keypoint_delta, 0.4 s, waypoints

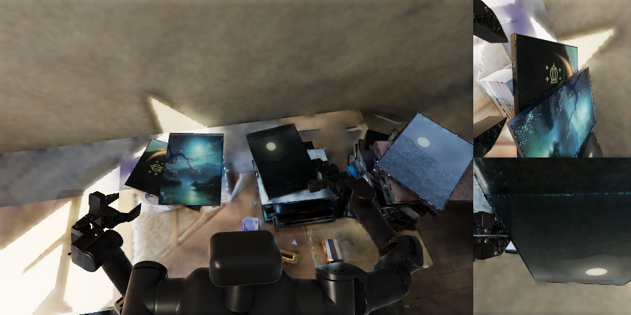R 385 1146 612, -23 58 78, -17 -81 55, 0. L -419 1054 386, 34 60 72, 91 -1 -41, 103. Camera 1349, 1 88 48, 100 -1 0

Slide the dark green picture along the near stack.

R475498484504498502505498502
